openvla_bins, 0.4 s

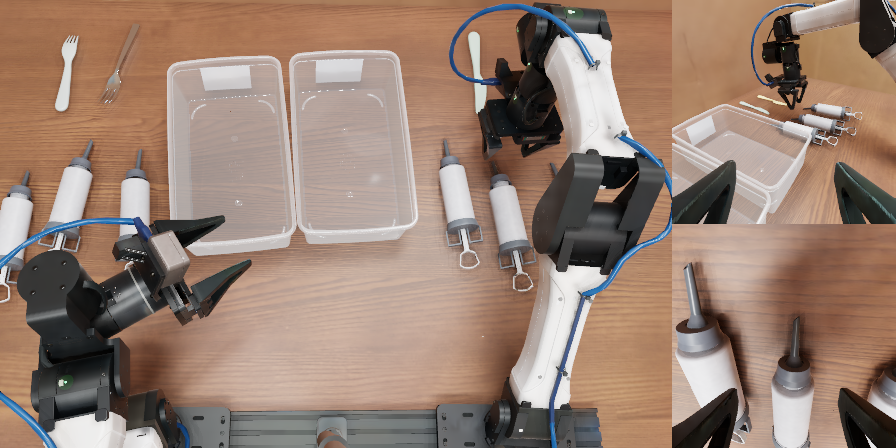R 272 -117 907, -6 49 87, 99 -8 11, 63. L -124 24 654, 84 -46 29, 54 80 -26, 60. Camera 892, 4 -32 -95

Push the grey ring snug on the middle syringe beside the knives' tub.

128 128 128 128 128 128 172 128 128 128 128 128 128 164
